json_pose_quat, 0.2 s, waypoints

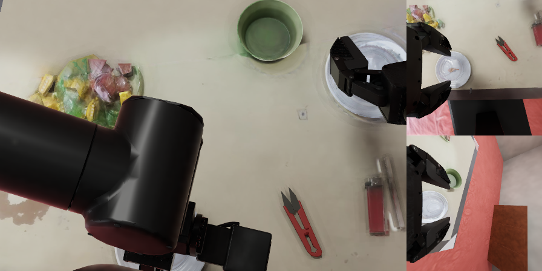R 477 -226 125, 81 12 -58, 14 -99 0, 82. L 220 58 33, 1 0 -100, -97 24 -1, 72. Camera 150 6 887, 24 -1 -97, -2 -100 0
{"right": {"position": [0.477, -0.226, 0.125], "rotation": [0.035, -0.887, -0.063, -0.457], "gripper": 0.082}, "left": {"position": [0.220, 0.058, 0.033], "rotation": [0.003, -0.616, 0.788, -0.005], "gripper": 0.072}}

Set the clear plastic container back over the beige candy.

{"left": {"position": [0.218, 0.060, 0.009], "rotation": [0.005, -0.614, 0.789, -0.004], "gripper": 0.030}}
